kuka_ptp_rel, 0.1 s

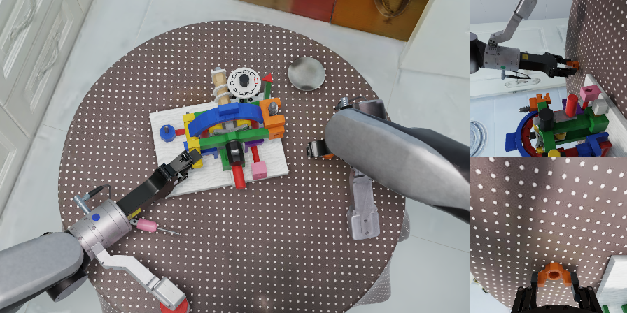R joints 88 32 -117 -80 -45 -35 38, 500 -144 31, 25 6 -97, -25 97 0, 43. L joints -35 58 81 -102 41 10 22, 433 80 122, 70 -70 -13, -4 15 -99, 16. Camera 123 -6 1075, 32 2 -95, 6 -100 0

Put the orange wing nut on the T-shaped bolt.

R: PTP_REL {A1 0.98, A2 0.44, A3 0.15, A4 -0.85, A5 0.92, A6 -0.63, A7 0.71}
R: GRIP(0.0)
L: GRIP(0.0)
